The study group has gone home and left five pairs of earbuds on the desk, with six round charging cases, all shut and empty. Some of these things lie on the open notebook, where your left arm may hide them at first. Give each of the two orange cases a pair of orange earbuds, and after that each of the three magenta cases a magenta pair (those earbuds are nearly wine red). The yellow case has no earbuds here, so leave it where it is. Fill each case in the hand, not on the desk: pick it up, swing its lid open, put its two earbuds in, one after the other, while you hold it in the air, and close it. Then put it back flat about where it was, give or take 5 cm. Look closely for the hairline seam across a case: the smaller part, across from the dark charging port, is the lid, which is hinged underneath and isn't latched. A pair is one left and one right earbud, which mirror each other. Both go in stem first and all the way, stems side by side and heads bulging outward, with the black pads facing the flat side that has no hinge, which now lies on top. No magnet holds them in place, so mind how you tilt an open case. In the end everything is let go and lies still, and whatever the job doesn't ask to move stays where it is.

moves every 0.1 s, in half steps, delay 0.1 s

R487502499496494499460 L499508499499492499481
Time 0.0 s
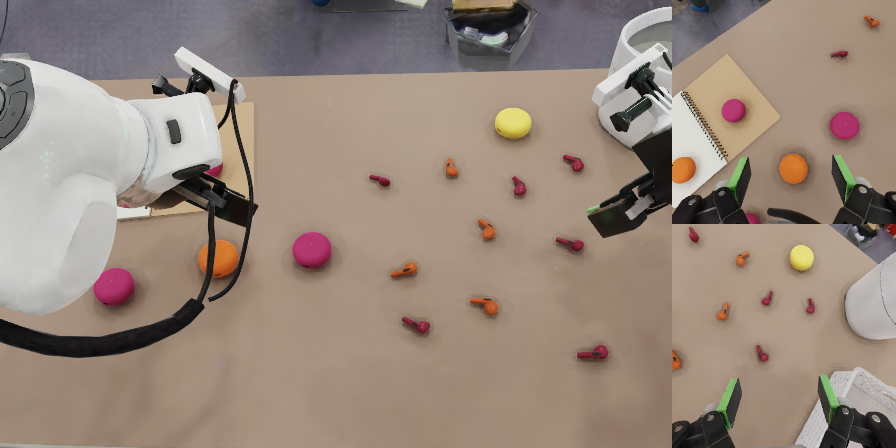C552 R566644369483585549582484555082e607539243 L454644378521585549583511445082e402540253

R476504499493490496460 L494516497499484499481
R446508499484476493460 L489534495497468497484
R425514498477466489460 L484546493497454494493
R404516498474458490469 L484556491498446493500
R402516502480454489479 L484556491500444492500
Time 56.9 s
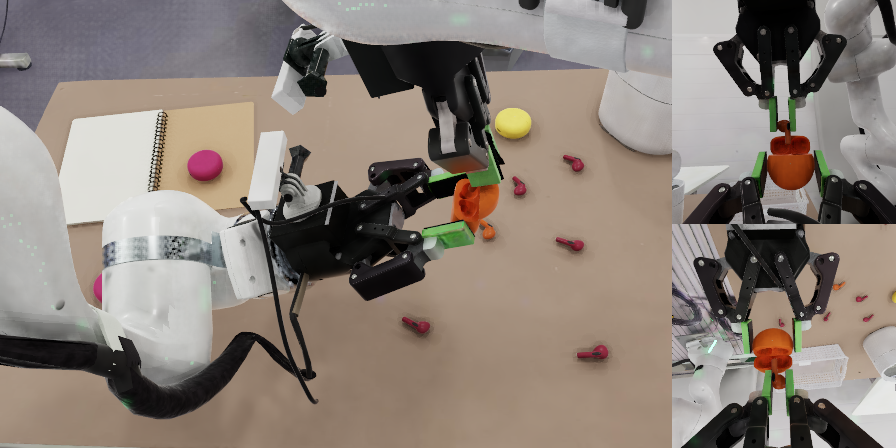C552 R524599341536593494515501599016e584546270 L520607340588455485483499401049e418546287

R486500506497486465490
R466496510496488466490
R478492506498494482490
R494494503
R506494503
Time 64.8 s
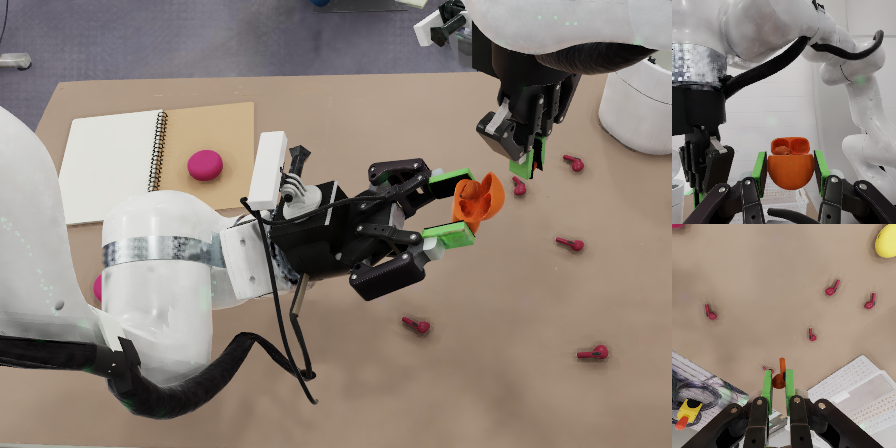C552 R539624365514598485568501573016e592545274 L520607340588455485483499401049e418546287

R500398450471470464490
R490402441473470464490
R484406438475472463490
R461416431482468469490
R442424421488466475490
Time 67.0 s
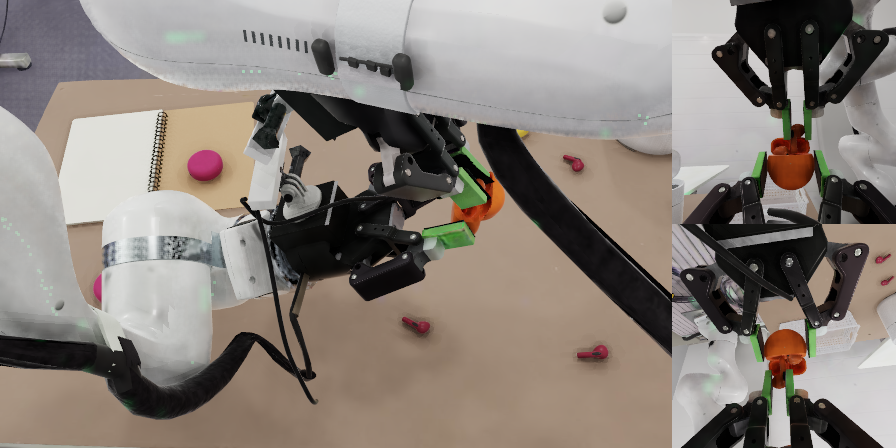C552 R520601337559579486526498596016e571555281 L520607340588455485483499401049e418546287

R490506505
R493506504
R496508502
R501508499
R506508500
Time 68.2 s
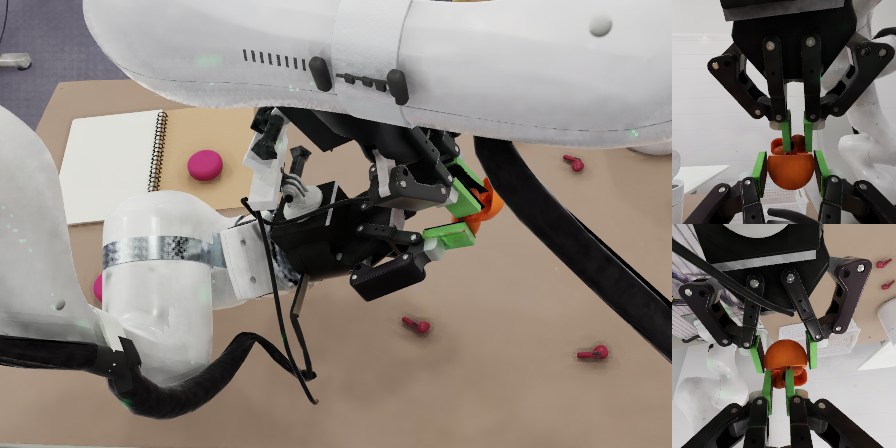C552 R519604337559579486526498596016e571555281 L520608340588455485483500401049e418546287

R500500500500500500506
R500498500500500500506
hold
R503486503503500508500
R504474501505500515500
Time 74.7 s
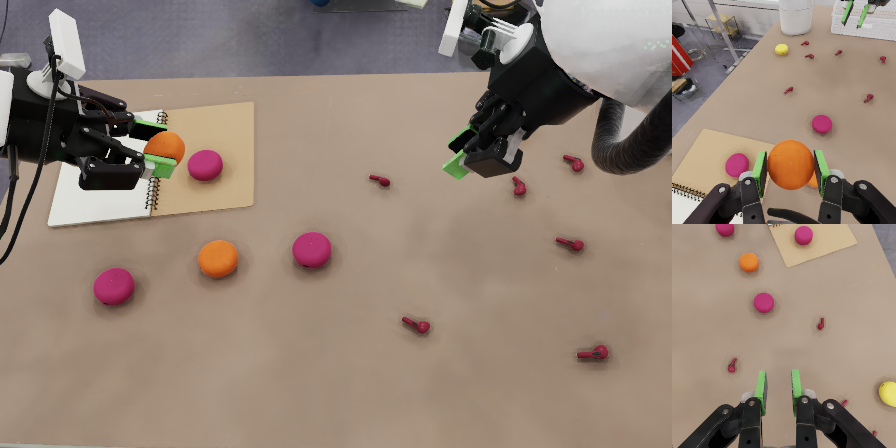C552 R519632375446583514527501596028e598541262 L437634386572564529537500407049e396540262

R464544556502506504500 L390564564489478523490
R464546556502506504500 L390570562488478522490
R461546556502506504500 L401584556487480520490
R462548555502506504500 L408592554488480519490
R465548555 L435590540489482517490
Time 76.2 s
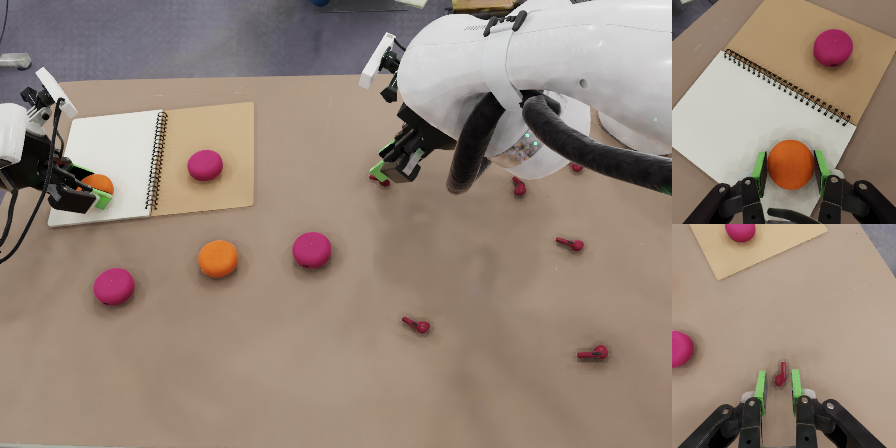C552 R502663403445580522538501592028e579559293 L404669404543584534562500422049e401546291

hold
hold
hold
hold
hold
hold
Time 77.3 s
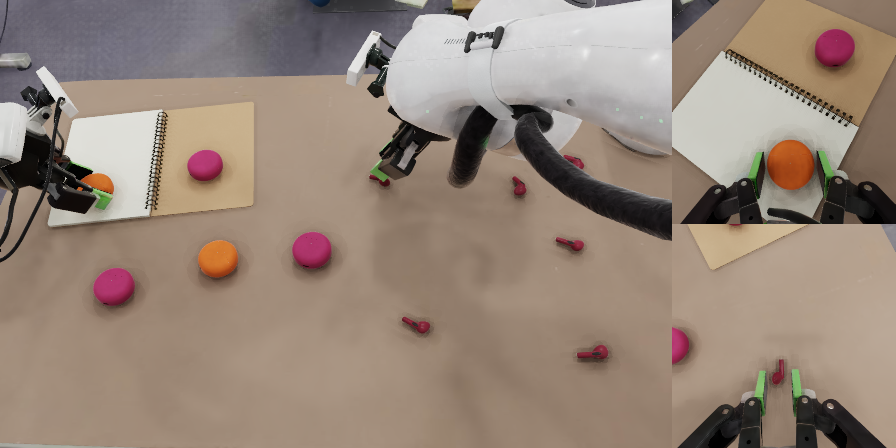C552 R502663404459590516538501593028e575563295 L404669405543584534562500422062e401546291

R512508517485500461500 L500484500
R509506517485500461500 L501472499
R502510510492502476500 L500468494499496501500
R502518507498502490500 L500474492497494500500
R506516503 L506474476497486503500
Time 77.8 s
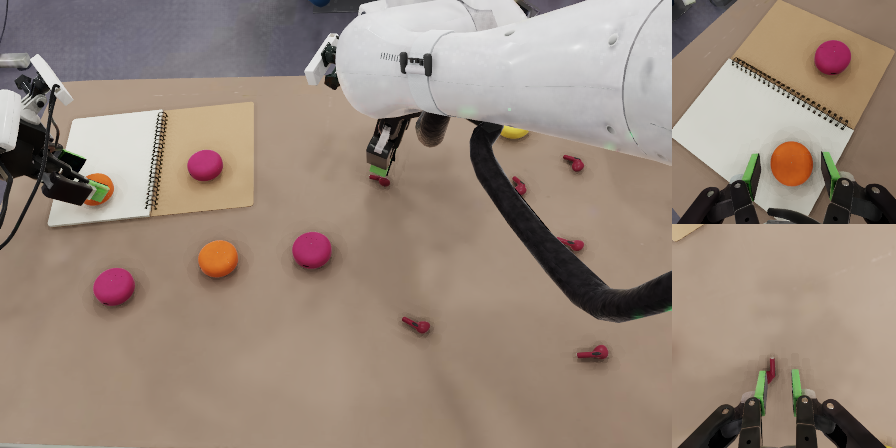C552 R503667406481598507538501592028e568571298 L404664404542584534564499423063e401544286

R504508501 L514464464496478504500
R501508493 L521466443496474507500
R500508489 L522474436495474506500
R498510484 L519486433495474506500
R500510486 L522488436496474504500
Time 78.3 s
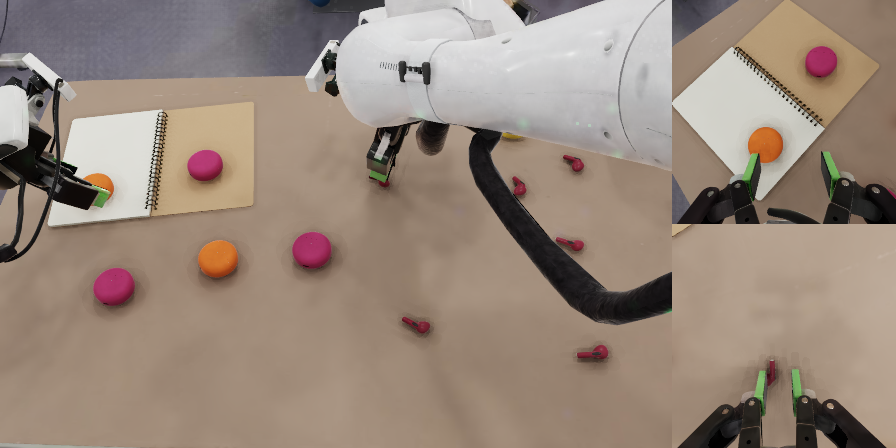C552 R502667405481598507538501593028e567571298 L408657392531587539579499439063e400540270

R501508484 L520494434496474504500
R502508486 L519498433496472504500
R503502491 L520500434493472504500
R504498496 L523502434493474504500
R504488498508500515500 L519508436494474503500
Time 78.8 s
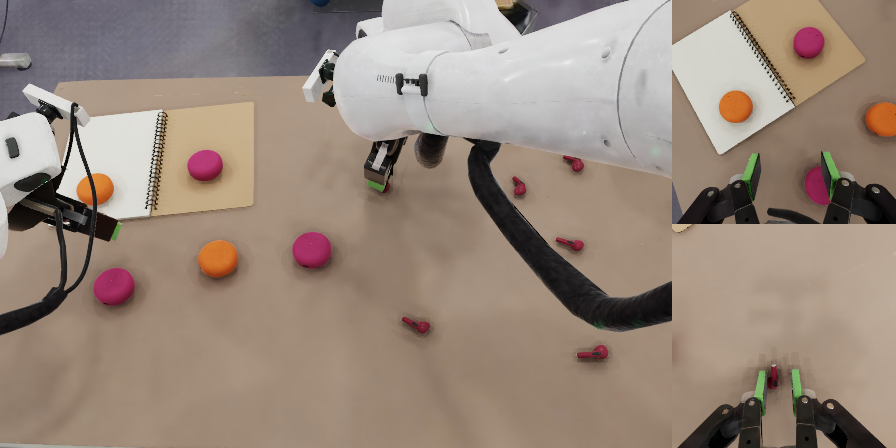C552 R502669403481598507538501593028e568568296 L414657376519590540591499460063e402540254

R501480499512500531500 L518514437496474504500
R505480491514500535505 L515520449497478503500
R504484484511500529505 L512522464497482503500
R494484483512500528500 L505518483499488501500
R499484483512500528500 L500514492499492501500
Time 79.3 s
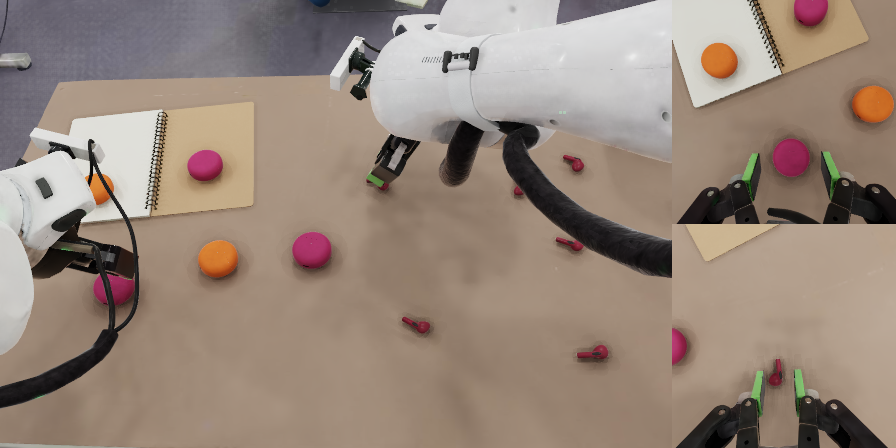C552 R501664402456588517538501593033e575562294 L418662365510591540597499476063e407541245

R504490490506500517500 L499506499
R503496494
hold
hold
hold
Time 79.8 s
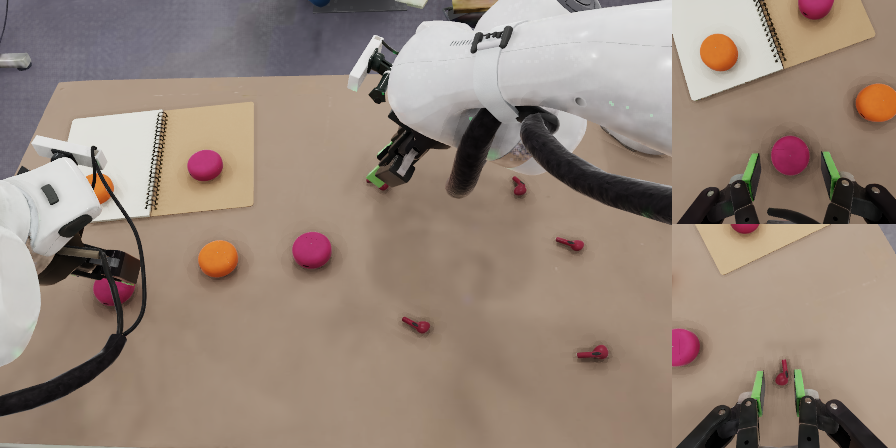C552 R501663400449584519538501593033e579559293 L417663365509591539598499478063e408541246

hold
R502516504504490507495 L500520500
R502530507506480514495 L500542500
R503538508505486513500 L500548503
R500530506500496506500 L499536504
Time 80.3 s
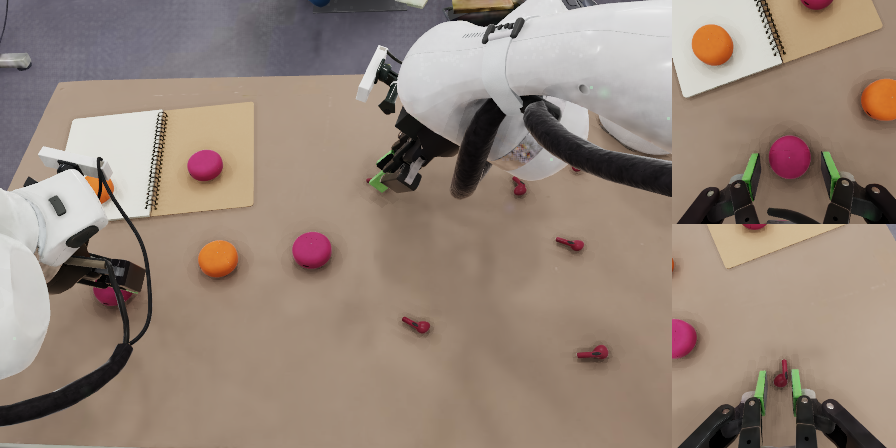C552 R503668402443581517529501596028e580561296 L417669365509592539598500478063e407540251

R490512496 L500514503
R494506497 L500506500
R501502501501500501472 L500502500500500500460
R500502500500500500472 L500502500500500500460
R500502500500500500475 L500502500500500500460
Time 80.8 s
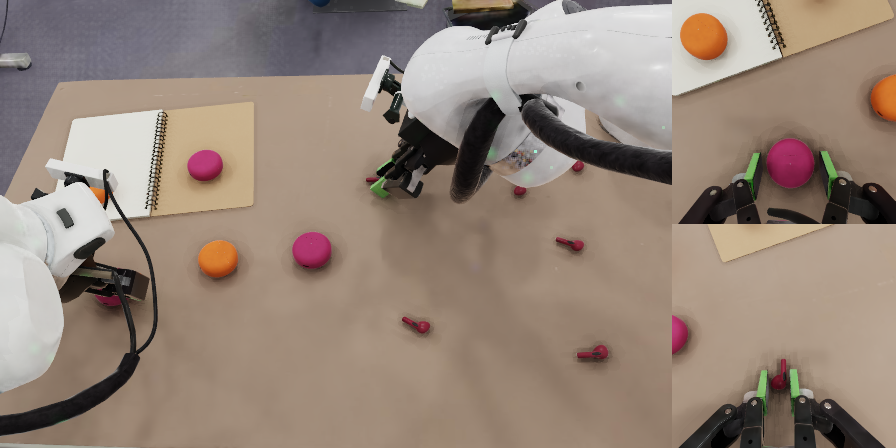C552 R501670401443580517529501596016e580563298 L417671365509591540598500478051e406540256

R500500500500500500484 L500500500500500500460
R500496500500500500484 L500496500500500500460
R500490500500500500484 L500490500500500500460
R501480499500500497490 L503476500500508500460
R503474497498498493490 L504468498499514499490
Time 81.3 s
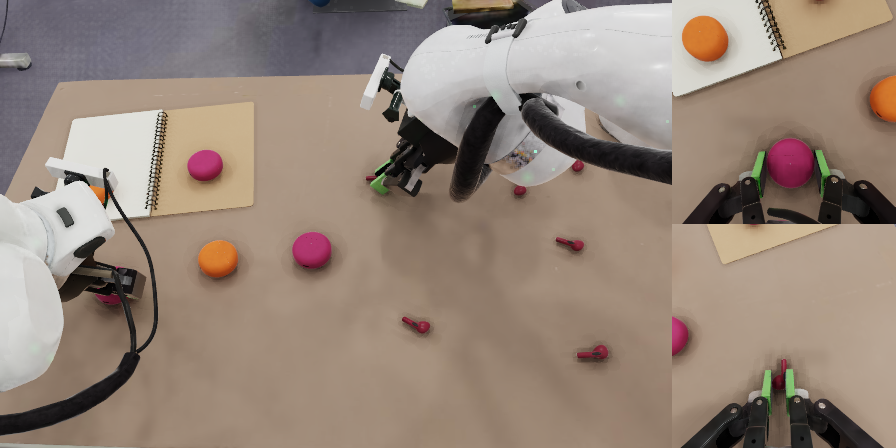C552 R501668402444581517529501596016e580561296 L418669365510591540597500475049e406540251

R508456491495498487490 L525448496499528499490
R512442490494498480490 L547434494499542499490e495510429
R522430482494498478490 L572428491500550497490e491512434
R526432478492498476490 L579436489500550497490
R533438473492498476490 L589450490500550497490
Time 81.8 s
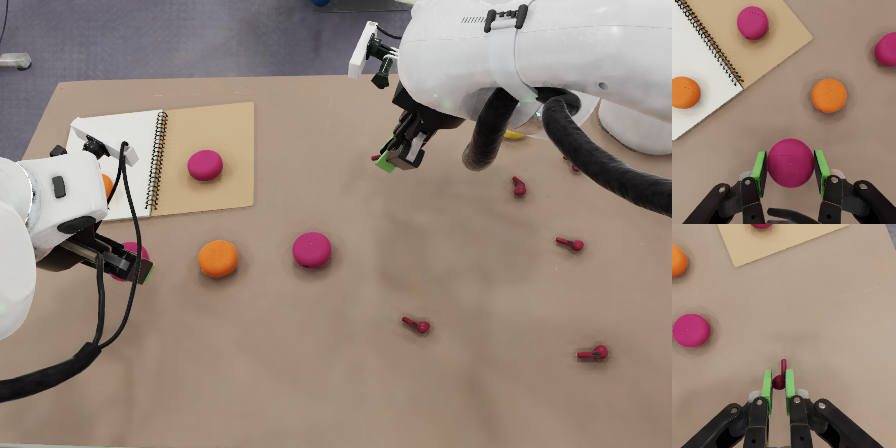C552 R506653398458590511527501596016e581556289 L433653363525591533579500439049e403542241

R534436472492498476490 L593454491500552497490
R536438468494498478490 L590456491505550491490
R537440466494498478490 L589460493509548484490
R540444466494500478490 L586468493513546474490
R538442465494500475490 L583470493515546470490
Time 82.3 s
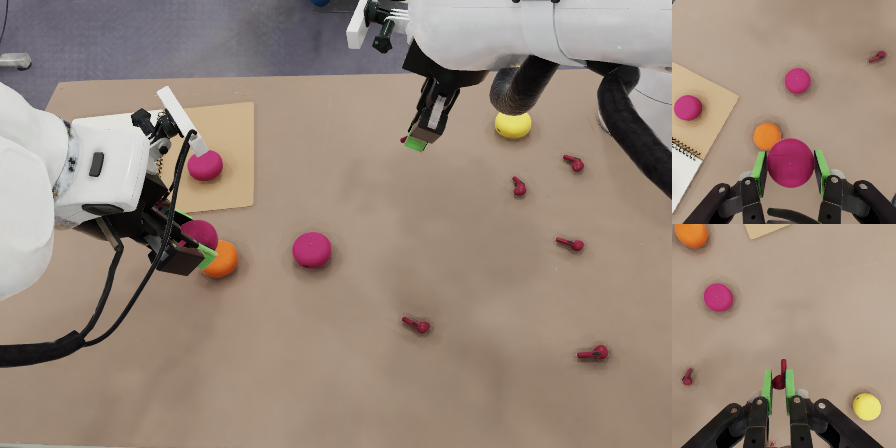C552 R514639391475597506526501597016e584551282 L455644361544586524549500413049e396542242

R538444462494498475490 L582470494513544466490
R537444461494498478490 L583470493512542464490
R540448460494498478490 L582470494509540462490
R542448458495498476490 L582474494507540460490
R537448455495498476490 L581472496504542460490
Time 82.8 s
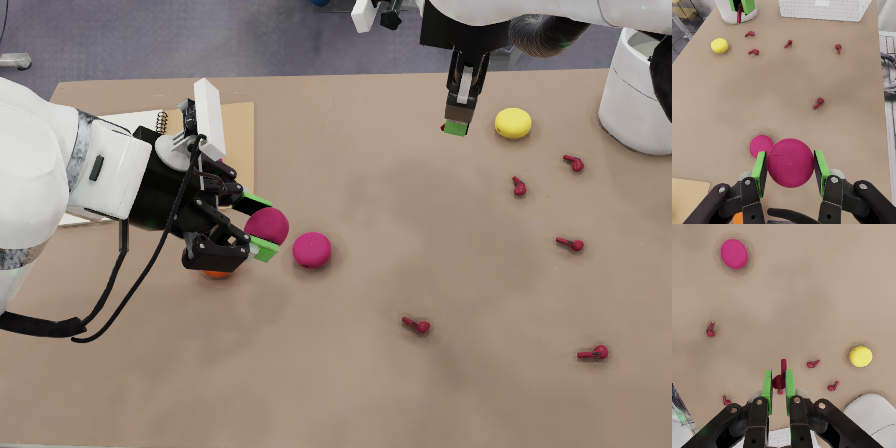C552 R525623380498600500524500597016e587547276 L478636357578563506508499400049e392541256

R535448454494498478490 L582472497502540460490
R537450452494498478490 L588470497499536458490
R535450451494498478490 L595470495497532456490
R529452445495498476490 L602470497496520452490
R528454444495498476490 L607468496493510449490
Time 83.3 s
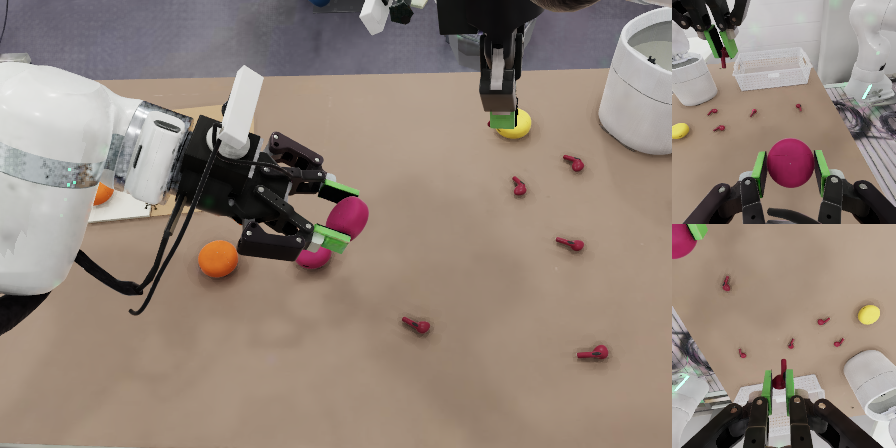C552 R534612369517598495523501597016e588545272 L499630355593533481481499402049e403541273

R519458441496498477490 L609468495491502448490
R515460437495498479490 L609466495493502449490
R501470443495498482490 L609466498493500449490
R491482454495498485490 L607470496491498451490
R488494472498498490490 L589476498493498458490
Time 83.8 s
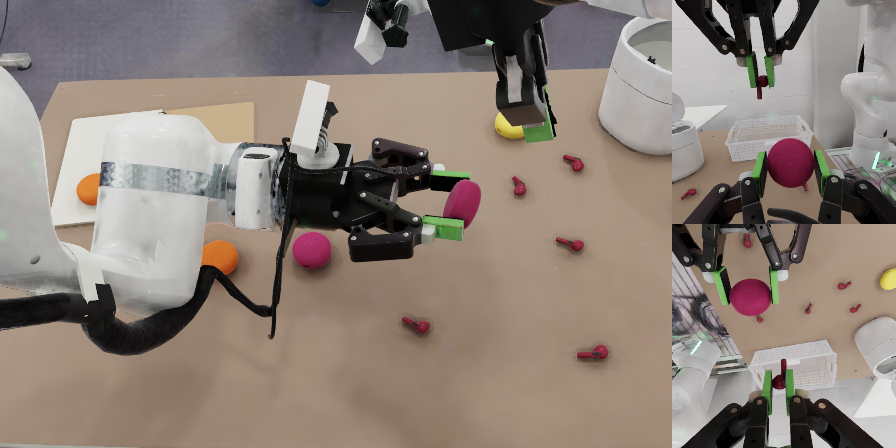C552 R535603354534594492521501598016e587544268 L527622352597488479478499402049e420547287

R491498483498500493490 L575478499496498466490
R496498493 L545480504496498477490
L528486505498498484490
L510492504501498493490
L503494506e511504497
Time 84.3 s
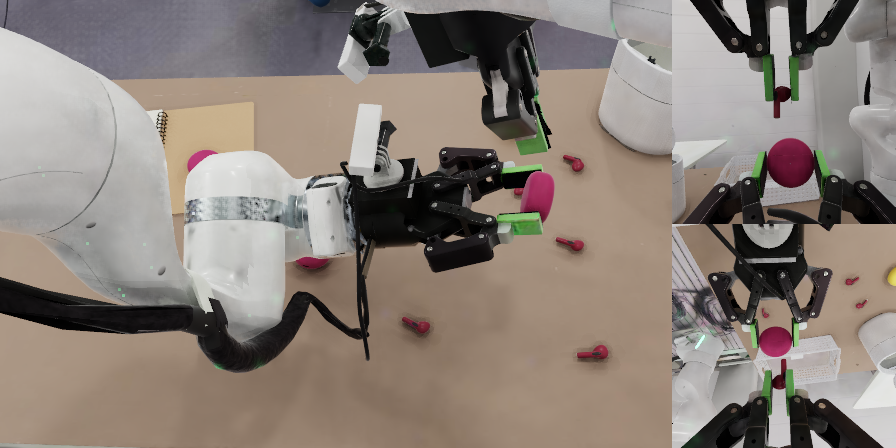C552 R534603352537593491521501598016e586544268 L539619351593470480479499402049e431553294

L499496504
L500494503
L500496503
L499494504
L499494504
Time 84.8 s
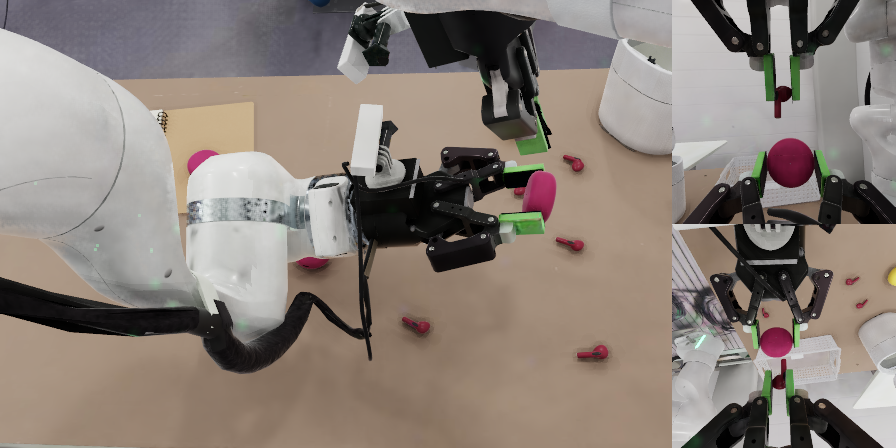C552 R534603352537592491521501598016e586544268 L539619351593470480479499402049e432553293

L499494504
R490532499500500506490 L499494504
R481566496503500511490 L499494504
R486576498502502510490
R497558497
R501528499
R504518498
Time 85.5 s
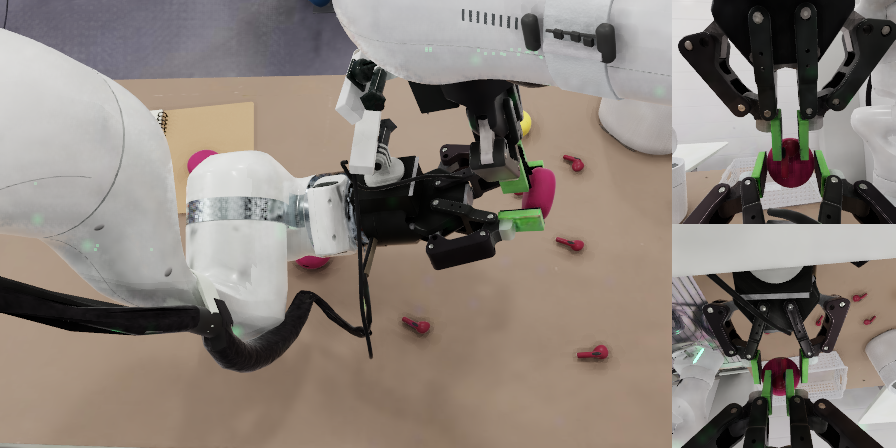C552 R532616352533594492521501598016e587544267 L539619351593469480479500402049e432553293

R506508497
R507500498
R508496497
R510494498
R513490498
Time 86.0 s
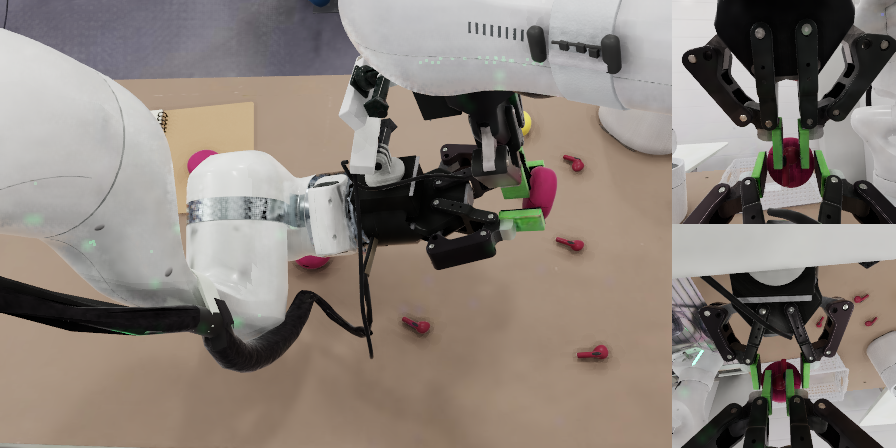C552 R533616352532594492521501598016e588543266 L539619351593469480479500402049e432553293

R515490495
R518492495
R520496497
R514490494
R505478494
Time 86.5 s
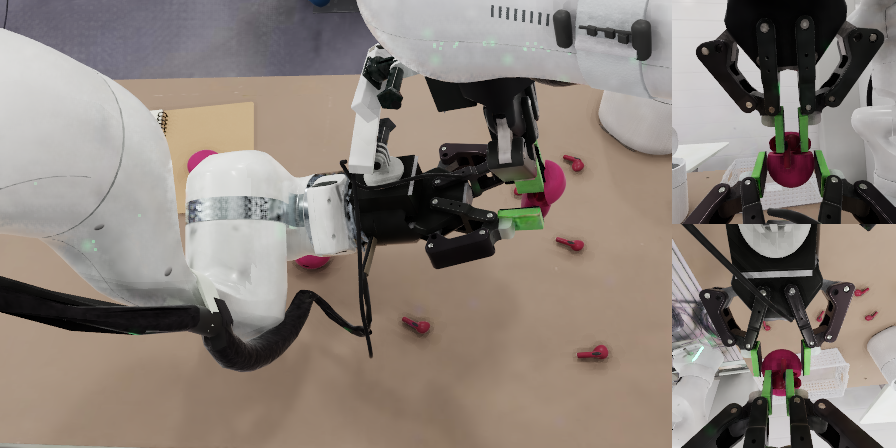C552 R535614351532594492522501598016e590542265 L538619351593469480479500402049e432553293

R514480488
R521488487
R525500488
R527500489
R520502491500500492490
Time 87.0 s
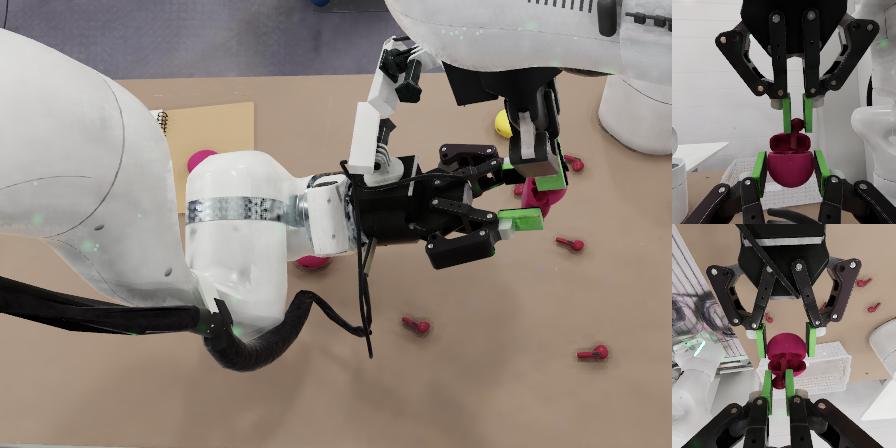C552 R540610348532594491522501598016e591542264 L538619351593469480479500402049e432553293

R512502490495500482490
R489500498494502475490
R472496507492504476490
R478496509497502486490
R492496503
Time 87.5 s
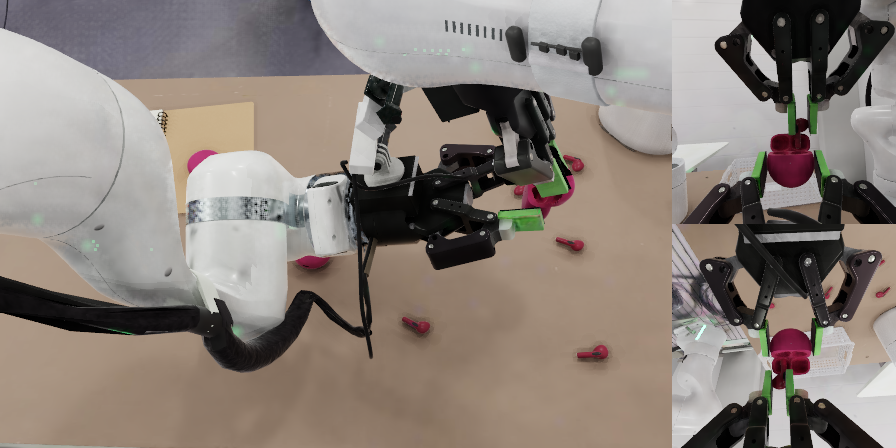C552 R537611348548587487523502597016e586544268 L539619351593469480479500402049e432553293

R504496498
hold
R501504501
R500504503
R499502501
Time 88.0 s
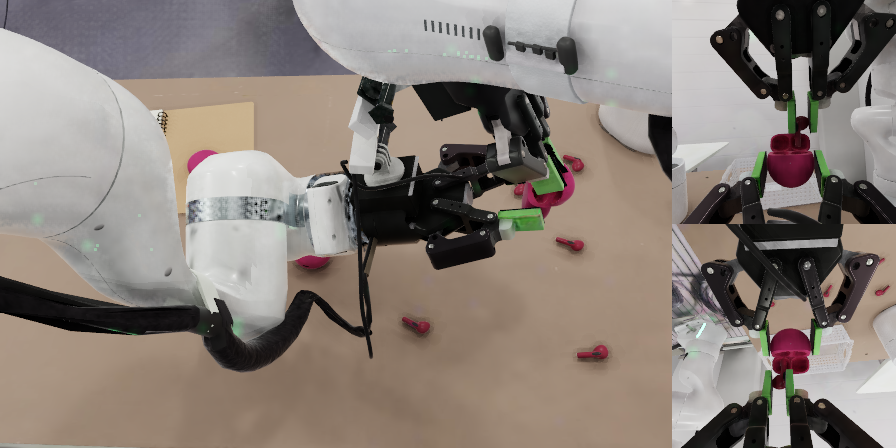C552 R538610348548587487523502597016e584545269 L539619351593469480479500402049e432553293

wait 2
R500504503
R497508506500498500490
R497512506
R499514504
R496510504
R492508506
R493508504
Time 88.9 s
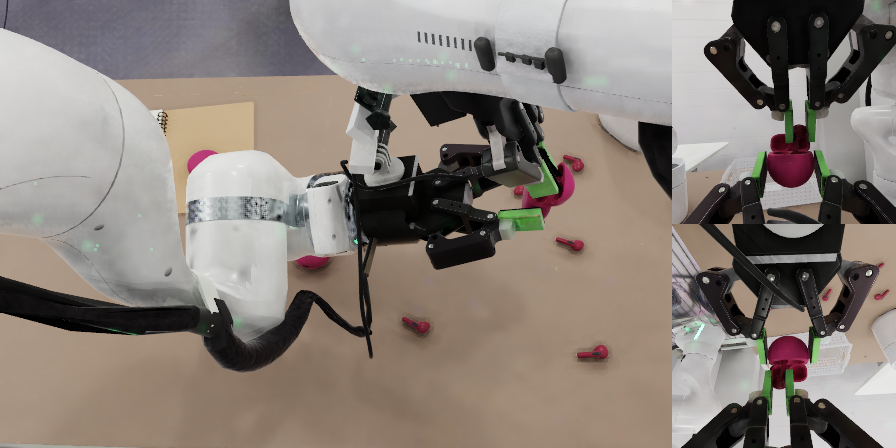C552 R537613349548587488522502598016e584546270 L539619351593469480479500402049e432553293

R496510502
R501508501
R506508500
R503508500
R500506500
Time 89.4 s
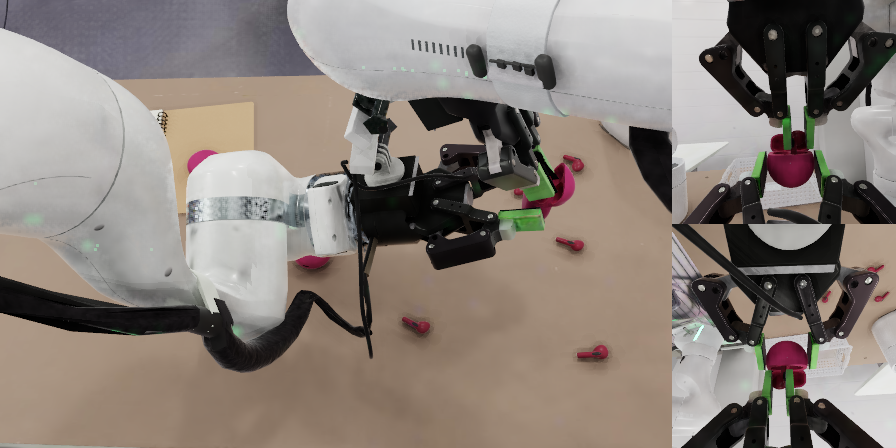C552 R537614349548587487522502598016e583546270 L539618351593469480479500402049e432553293

hold
hold
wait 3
R499500499500500500514
R500500497500500500506
R501500499500500500506
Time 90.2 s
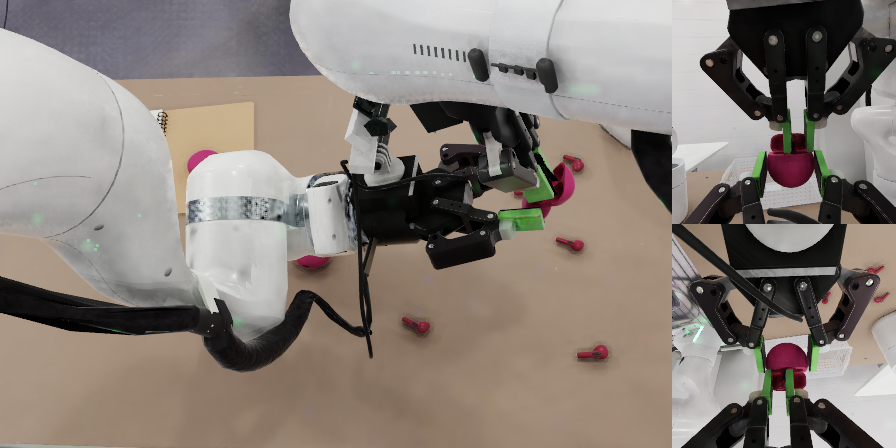C552 R537614349548587488522502598024e584546270 L539619351593469480479500402049e432553293

R501498499
R503486500502500507500
R503474500503500514500
R515478495503500520526
R528492491503500517526
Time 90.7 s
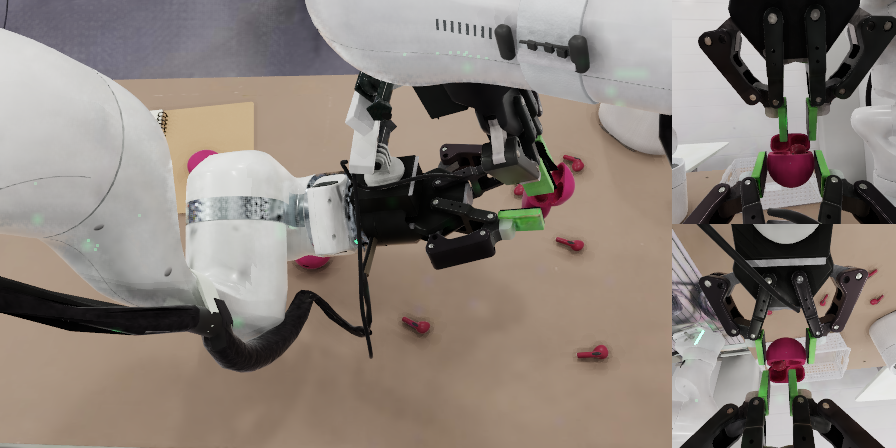C552 R537610349541591489522502598025e589543265 L539619351593469480479500402049e432553293

R552514486505502527522
R570520478508502538513
R577544471512500549500
R563568465514500549500
R537594469513500548500
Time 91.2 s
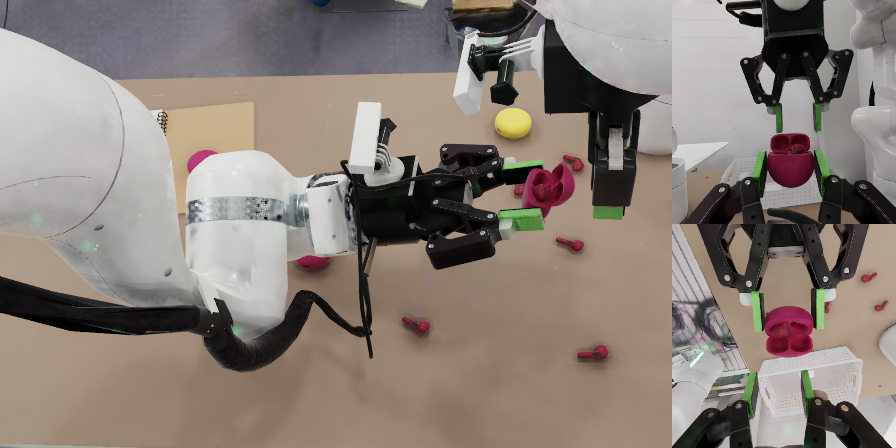C552 R552618343508600497523501597047e610539246 L539619351593469480479500402049e432553293

R529596475512500549500
R519594477512500549500
R515594478513500551500
R505596480513500548500
R501594484513500548500
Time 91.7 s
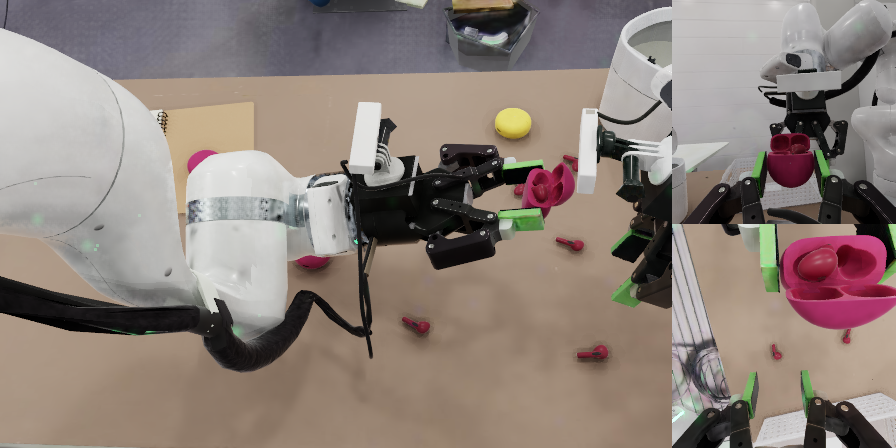C552 R557642338465594507523501597047e628543233 L539619351593469480479500402049e432553293

R497580492511500541500
R497564494510500536500
R494538497505500524500
R496524499505500515500
R496506502503498506500
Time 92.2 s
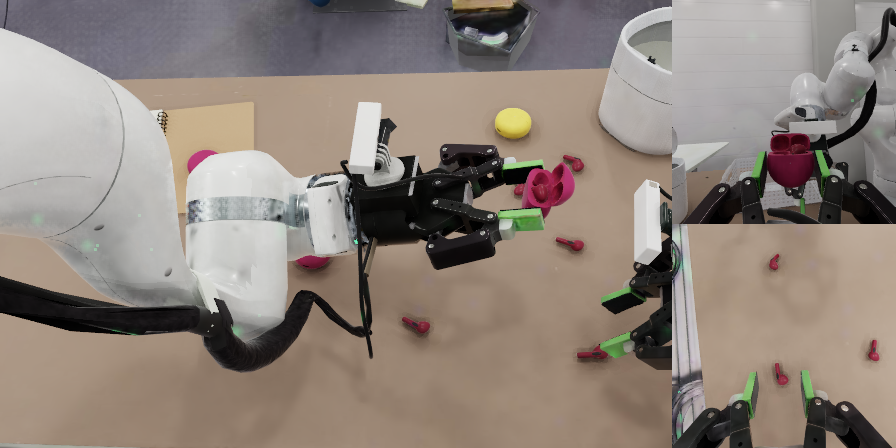C552 R557657336443581513524501597047e639546238 L539619351593469480479500402049e432553293

hold
hold
hold
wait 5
R506536500500488500480
R508572500500474500480
